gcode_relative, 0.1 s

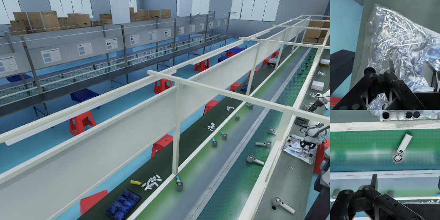R 345 -273 393, 45 1 -89, 2 100 2, 88. L 247 8 97, -9 8 -99, 97 22 -7, 46. Camera 415 2119 1449, 54 -68 -49, -78 -62 0

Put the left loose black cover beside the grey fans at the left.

T2 G91 G1 X-7.6 Y-9.9 Z-7.0 A-0.5 B-1.0 C-1.3 S46.0
